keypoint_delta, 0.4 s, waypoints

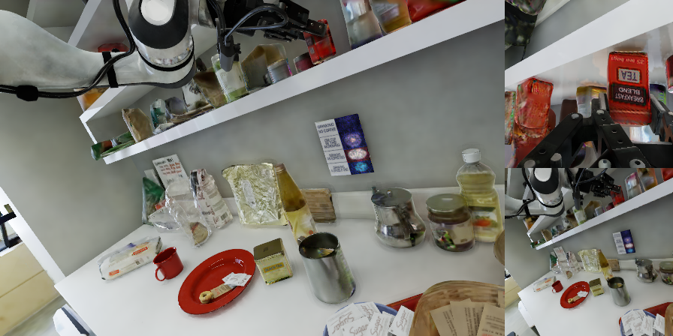R 158 -67 533, 81 58 11, -14 1 99, 38. Camera 477, -10 25 96, 93 37 0

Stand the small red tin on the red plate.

R423485451496500538506499463
